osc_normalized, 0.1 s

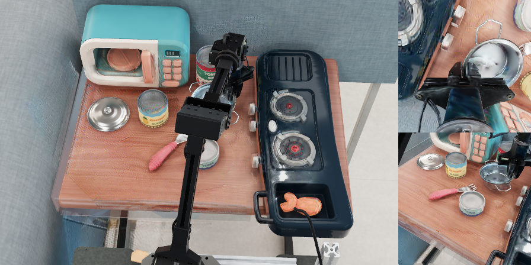R 435 -62 51, 0 0 -100, -56 83 0, 8. Camera -374 -77 1102, 55 6 -83, 11 -99 0

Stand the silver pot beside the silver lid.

[-0.046, 0.022, 0.055, -0.007, -0.002, 0.009, 1.00]
